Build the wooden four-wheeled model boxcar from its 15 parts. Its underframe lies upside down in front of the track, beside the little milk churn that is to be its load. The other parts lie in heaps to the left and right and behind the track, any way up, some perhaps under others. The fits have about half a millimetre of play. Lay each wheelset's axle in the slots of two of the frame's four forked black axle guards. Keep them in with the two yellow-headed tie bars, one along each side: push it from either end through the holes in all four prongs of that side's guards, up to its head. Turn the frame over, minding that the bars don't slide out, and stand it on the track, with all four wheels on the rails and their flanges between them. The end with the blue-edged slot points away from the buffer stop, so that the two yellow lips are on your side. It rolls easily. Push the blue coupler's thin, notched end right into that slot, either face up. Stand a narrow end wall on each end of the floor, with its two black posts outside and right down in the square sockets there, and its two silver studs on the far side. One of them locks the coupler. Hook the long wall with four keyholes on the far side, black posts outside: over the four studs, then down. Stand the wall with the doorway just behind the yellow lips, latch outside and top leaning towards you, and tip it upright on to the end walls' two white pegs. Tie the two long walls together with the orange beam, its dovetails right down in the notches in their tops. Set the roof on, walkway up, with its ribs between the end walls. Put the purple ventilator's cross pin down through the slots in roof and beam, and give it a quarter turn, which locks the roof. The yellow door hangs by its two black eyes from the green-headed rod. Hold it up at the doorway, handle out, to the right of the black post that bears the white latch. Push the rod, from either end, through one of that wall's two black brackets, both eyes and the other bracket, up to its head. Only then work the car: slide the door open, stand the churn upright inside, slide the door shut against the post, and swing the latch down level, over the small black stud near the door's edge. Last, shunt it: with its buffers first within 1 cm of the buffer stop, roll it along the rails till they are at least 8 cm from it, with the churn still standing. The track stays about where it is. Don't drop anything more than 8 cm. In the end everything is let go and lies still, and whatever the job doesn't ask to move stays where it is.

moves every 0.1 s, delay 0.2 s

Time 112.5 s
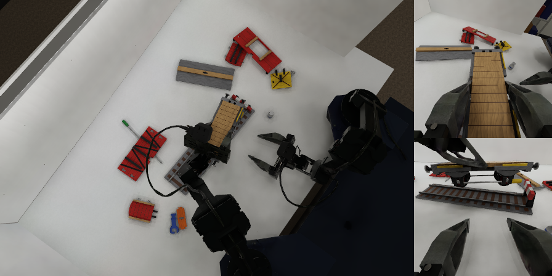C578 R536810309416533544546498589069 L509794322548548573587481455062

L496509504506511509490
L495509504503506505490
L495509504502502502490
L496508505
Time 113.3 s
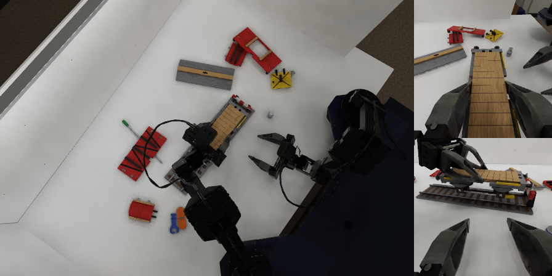C578 R536810309416533544546498589069 L509801321556550566577497436062

L495501505
L495499505
L495499505
L495499505
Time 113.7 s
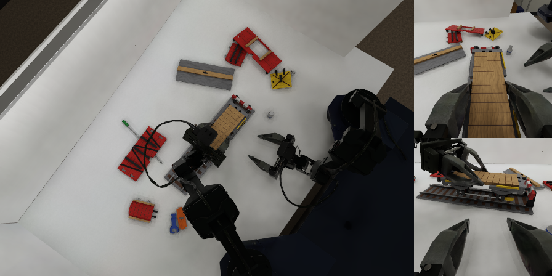C578 R536810309416533544546498589069 L509802321557551565576498435062

L495499505
L496499503
L497500502
hold
hold
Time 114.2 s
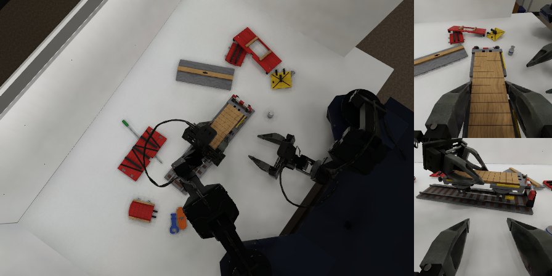C578 R536810309416533544546498589069 L508802322556550566577499436062

hold
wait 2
L501502500
L500506500
L500508499
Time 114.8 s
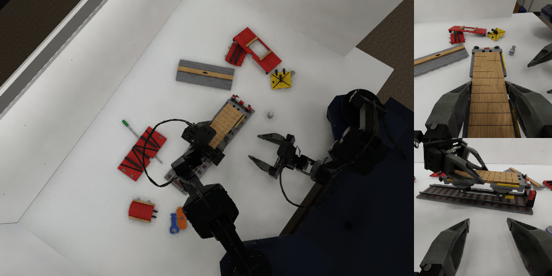C578 R536810309416533544546498589069 L508802323555550566577499436062

L500508500
L500505500
hold
hold
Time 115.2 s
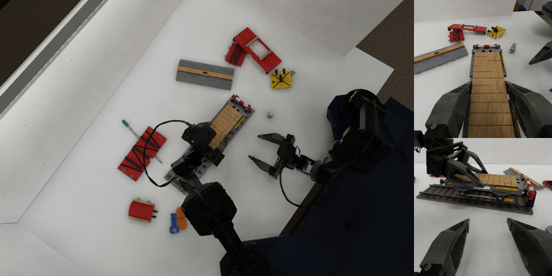C578 R536810309416533544546498589069 L508805323555550566577499436062

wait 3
L499501500
L500502500
L500503500
L500502500
L500502500
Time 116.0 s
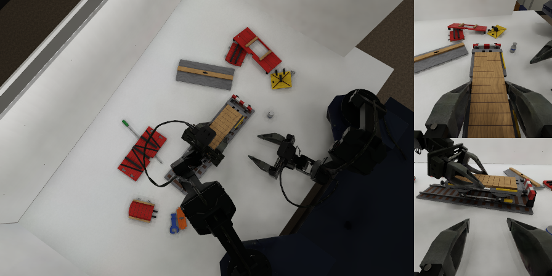C578 R536810309416533544546498589069 L508806323555550566577499436062

L500503500
L500504499
L500503499
hold
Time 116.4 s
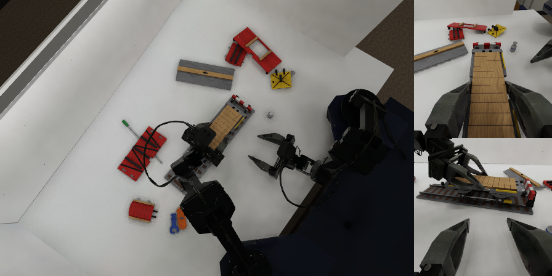C578 R536810309416533544546498589069 L508806323555550566577499436062

hold
hold
L501501500500500499514
L501500500500500499508
L500500500500500500507
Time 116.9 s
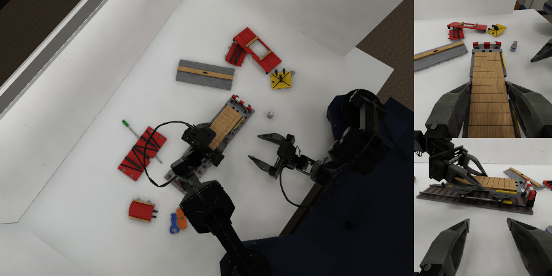C578 R536810309416533544546498589069 L507807323555550566577499436062

hold
hold
hold
hold
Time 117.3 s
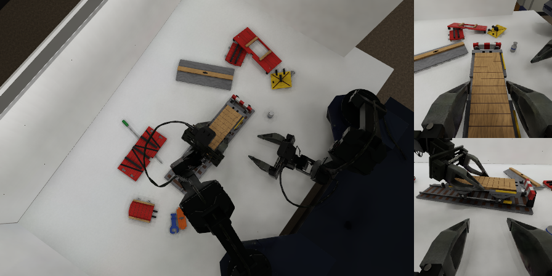C578 R536810309416533544546498589069 L507807323555550567577499436068

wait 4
L493493489
L484485479
L486485483
L489484484502498504500
L495485483503496509500
L495484480504494515500
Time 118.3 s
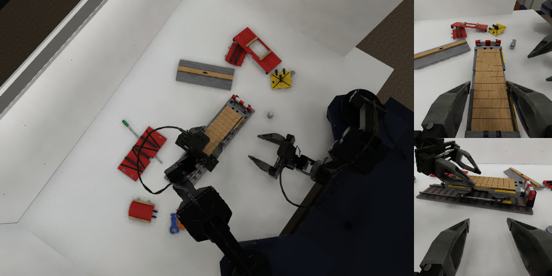C578 R536810309416533544546498589069 L503804318554551567578500437068

L494486478503492518500
L495488476502491520500
L495490474501491520500
L495492472499492520500
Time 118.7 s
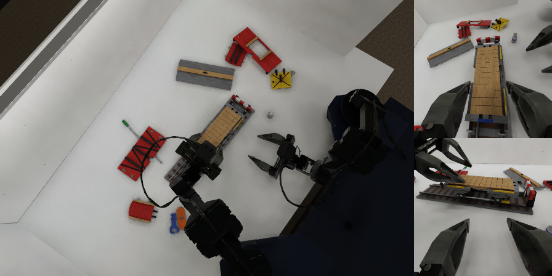C578 R536810309416533544546498589069 L500799310537558573579521443068

L495493469498492519500
L493494467496492519500
L492496465495493519500
L491497463493493519474
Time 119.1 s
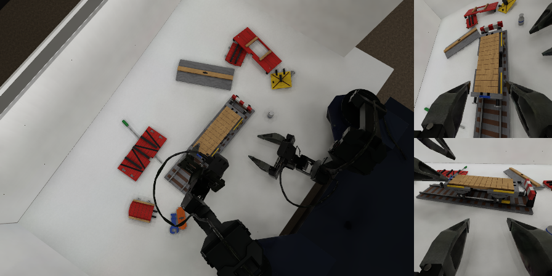C578 R536810309416533544546498589069 L497796301517564575577539449068

L491499461492493518474
L489500459491492517484
L489501458490492516500
L492502470493494510500
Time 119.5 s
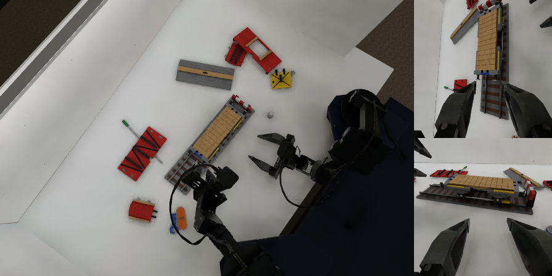C578 R536810309416533544546498589069 L493794288494571570568554450044

L491504469492493508500
L489505464490493509500
L491505469491494508500
L490506468490493506500
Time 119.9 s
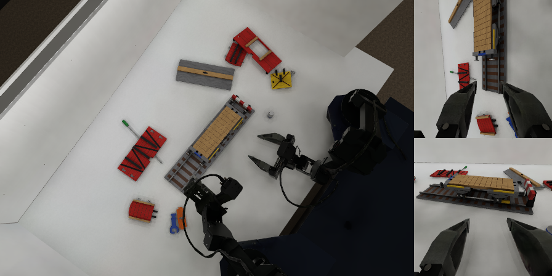C578 R536810309416533544546498589069 L489793275476575561560561448043

L488507464487492506500
L489507467488492504500
R487499492502502500500 L490508469488492502500
R475498484505504499500 L490510469487493501500
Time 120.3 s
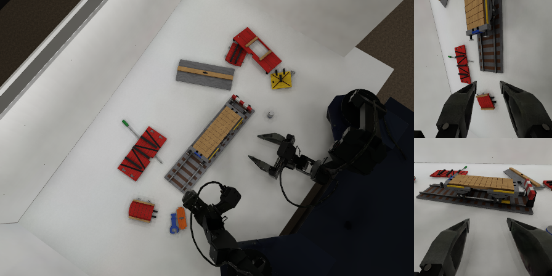C578 R536810309416533544546498589069 L484793264464579549557561445043

R470498481506506498500 L489510468486493500500
R468498483505507498500 L490511471486494498500
R466499481504506498500 L490511474486494496500
R465499480504505499500 L489509476487493494500
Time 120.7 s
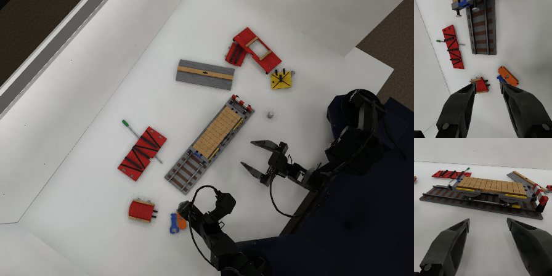C578 R527809302419531549549492587069 L480796254459585534560553440043

R475499488503504500500 L492507484492494494500
R475498487504505500500 L493509486492494492500
R470498484505506498500 L492510486491494491500
R467497481506506498500 L491511485490494490500
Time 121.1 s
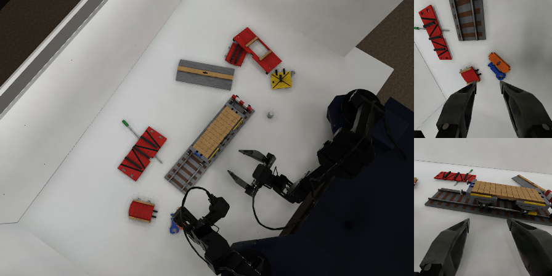C578 R518809296421530554553488584069 L478797248461590521565543437043

R477498489503505499500 L489514485489495486500
R489498497501503501500 L488516485488495483500
R495499501 L489519488490496480500
R496499501 L491518493493497480500
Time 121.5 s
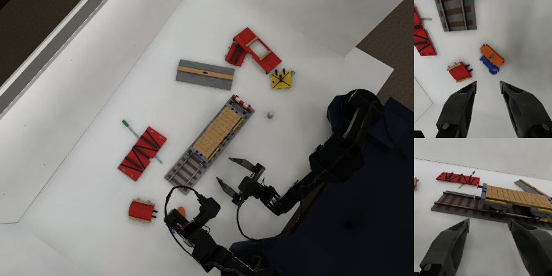C578 R510809290425528559556482581069 L474801242472596508572526435043

R496498500 L494513497496498485500
R496499501 L497511500498498490500
R497498501 L498511501499499494500
R498499500 L499512501499500495500
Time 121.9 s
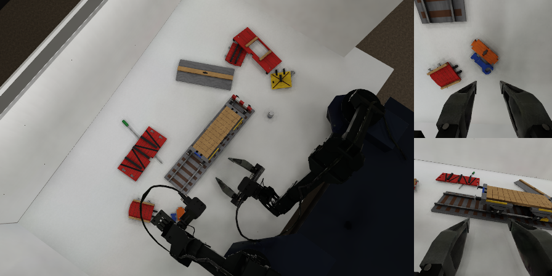C578 R510809290425528560557482580069 L471806239492600500576506436043

L499511501499500496500
L499510501499500496500
L499510501499500496500
L499509500500500496500
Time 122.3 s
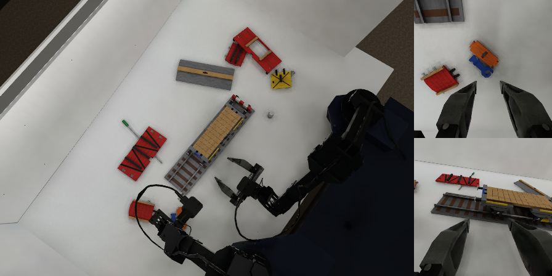C578 R509808290425528560557482580069 L471809240497600499577501436043

L500506500
L500504500
L501502500
hold
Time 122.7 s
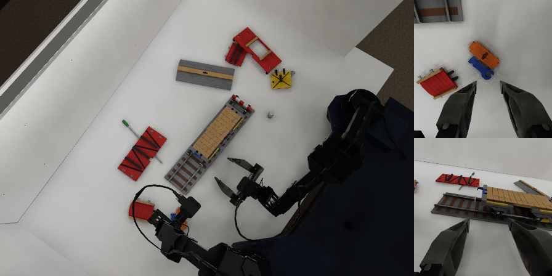C578 R509808290425528560557482580069 L471811240500600499576499435043

hold
hold
hold
hold
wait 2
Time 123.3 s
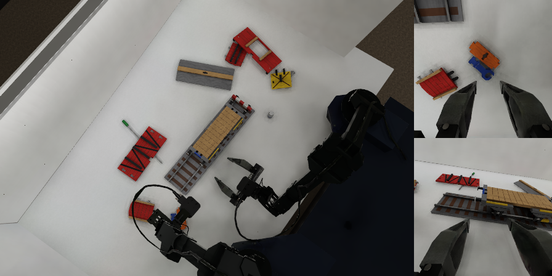C578 R509808290425528560557482580069 L471811240501600499576498436043

hold
L500509499
L501515498
L501515498
L501513498501499500500
L503513497
L503511498
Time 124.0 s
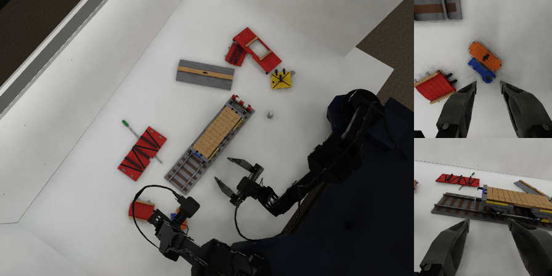C578 R509808290425528560557482580069 L470815240501600499576499435043

L503509498
L504509498
L504509498
L504507498
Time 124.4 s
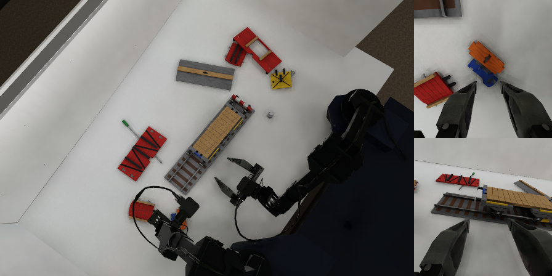C578 R509808290425528560557482580069 L470819240500600500577500436043

L503506498
L503506498
L503504498
L503502498
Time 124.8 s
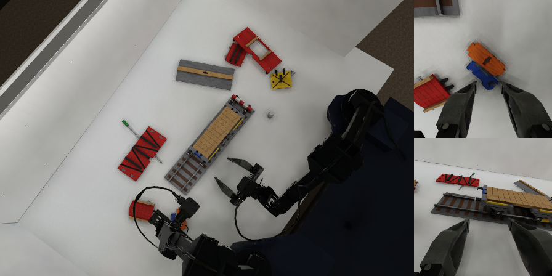C578 R509808290425528560557482580069 L470821240501600500577500436043

L503501498
L504501498
L504501498
L504501498
L503501498
L502501498
hold
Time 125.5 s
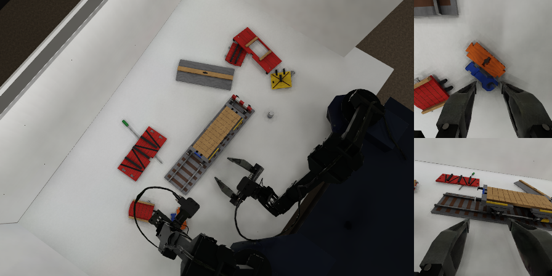C578 R509808290425528560557482580069 L470821240501600500577499436043

L501500499500500500460
L501500499500500500460
L499500501500501500472
L500500501500501500474
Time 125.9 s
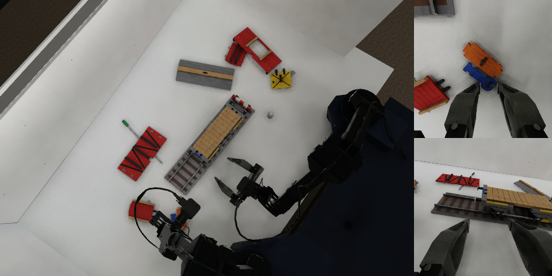C578 R509808290425528560557482580069 L471821239501600500577499436028

L500501501500500500474
L500501501500500500474
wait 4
R500501500 L500485501
L500470501
L500473501
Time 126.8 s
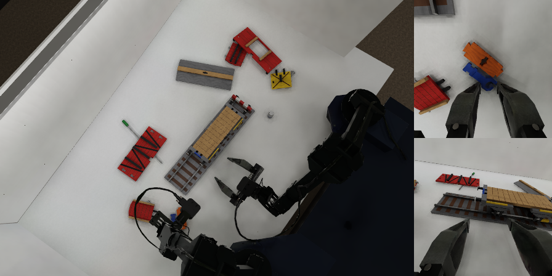C578 R509808290425528560557482580069 L471821239501600500577499436027

L499472502500503500490
L499468502501506500490
L498468510502513501490
L497473518503518502490
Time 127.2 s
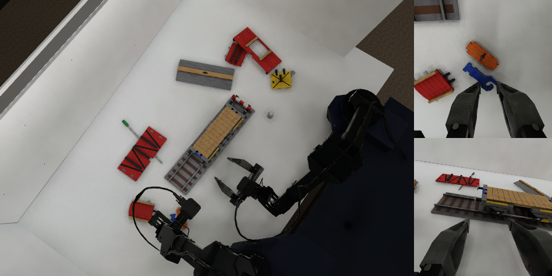C578 R509808290425528560557482580069 L471812239502600500576498435027

L497480530503521502490
L498483538503522501490
L498489543503521501490
L499493545503520501490
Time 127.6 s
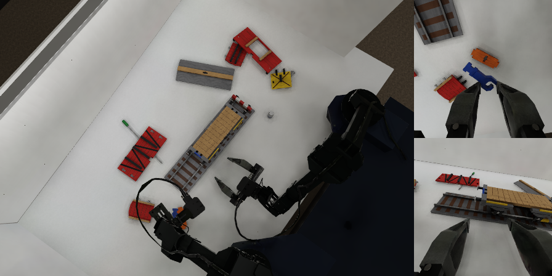C578 R509808290425528560557482580069 L471804247502600502557501418027

L499496537503515501490
L500498537503514501490
L501501539503515501490
L502501538502515501490
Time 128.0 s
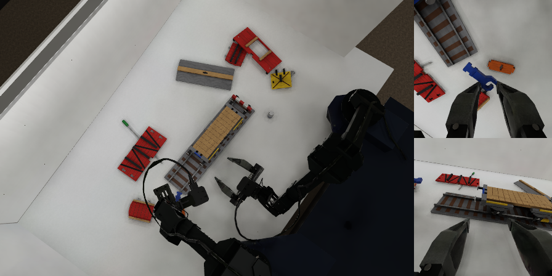C578 R509808290425528560557482580069 L471803258502600505541503409027

L503502540502516501490
L503503542503517501490
L503503537503514501490
L505504534503514501490
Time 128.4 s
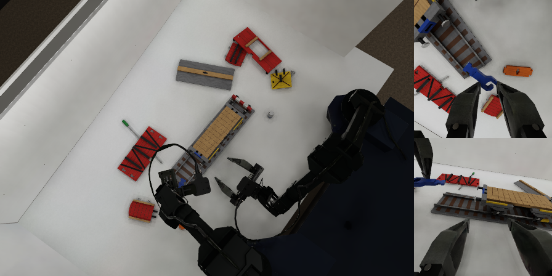C578 R509808290425528560557482580069 L472805270503600506523505403027

L505504531503514501490
L506504528503513501490
L504501522502509501490
L504501517502506501490
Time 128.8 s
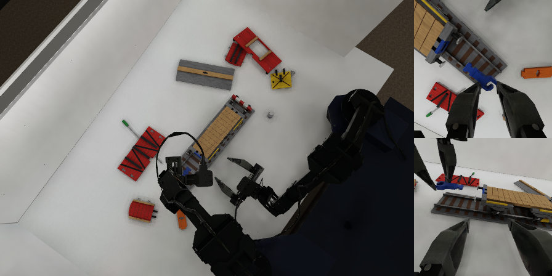C578 R509808290425528560557482580069 L474807280504600508505508400027

L504501515502505501490
L505501514502504501490
L504500514502504501490
L503500513501503501490
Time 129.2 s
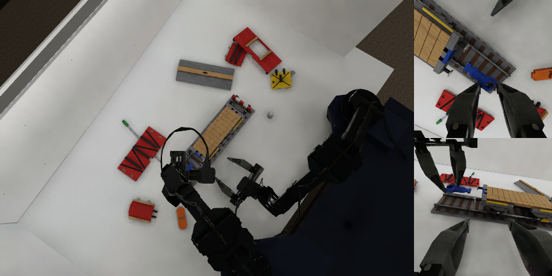C578 R509808290425528560557482580069 L476809284505600509498509400027

L503499513501503501490
L503499512502503501490
L503499511502503501490
L501498509
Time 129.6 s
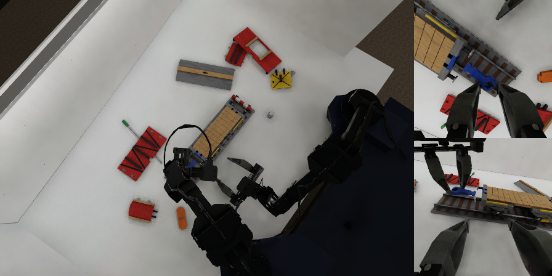C578 R509808290425528560557482580069 L478811287505600509494509401027

L500497507
L499496506
L499495506
L499496505
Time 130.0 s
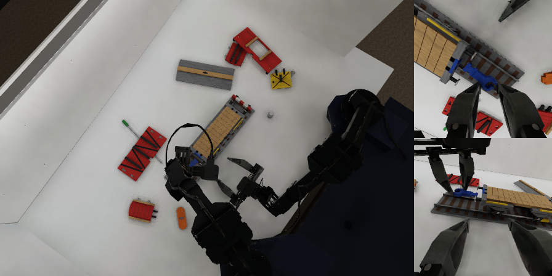C578 R509808290425528560557482580069 L478811288505599509493510401027

L499495506
L499496505
L500497503
L500498501
L500498501
L499498501
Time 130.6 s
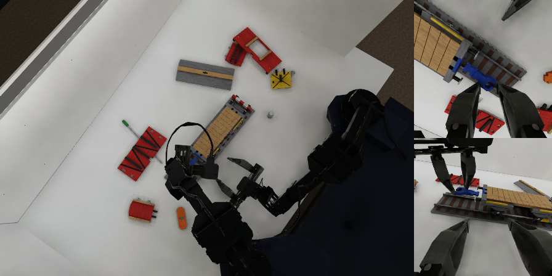C578 R509808290425528560557482580069 L478811289504599510492510401027

L500499502500500498490
L500499503499500496490
L500500501499500497490
L499502499
L499503498
L499503498
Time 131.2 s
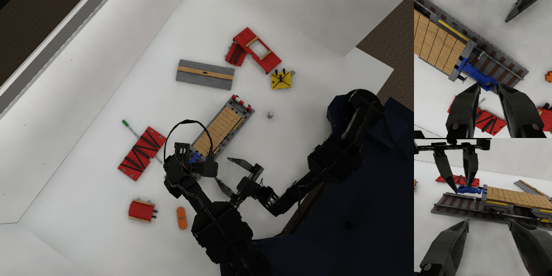C578 R509808290425528560557482580069 L478809291507599510492511401027

L499503497
L499503497
L499503497
L499502498
L500502499
hold
